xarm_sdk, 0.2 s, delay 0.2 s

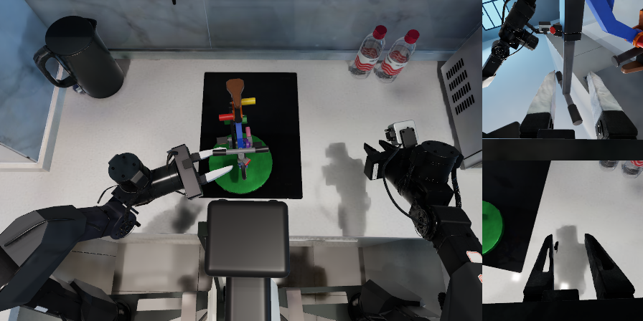R 326 -327 244, 78 12 -62, 15 -99 -1, 29. L 289 15 311, 29 -95 8, 94 30 18, 29. Camera 74 -20 929, 32 0 -95, -4 -100 -1
right.set_servo_cartesian([326.2, -327.3, 243.9, -179.1, -52.0, 8.0])
right.set_gripper_position(240)
left.set_servo_cartesian([288.6, 15.5, 311.0, 65.6, 78.6, -7.1])
left.set_gripper_position(242)

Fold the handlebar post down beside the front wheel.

right.set_servo_cartesian([323.8, -329.8, 243.5, -179.8, -51.7, 8.3])
right.set_gripper_position(244)
left.set_gripper_position(244)
